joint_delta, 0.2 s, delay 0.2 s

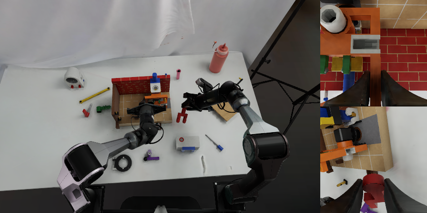R joints 7 105 -70 47 59 -11, 364 -132 146, 11 63 -77, -12 -76 -64, 25. L joints -52 111 -63 86 45 58, 396 47 146, 87 5 -50, -6 100 0, 11. Camera -7 -10 940, 42 0 -91, -3 -100 -1

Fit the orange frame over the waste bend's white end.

R502547455475484708475 L500500500500500500489
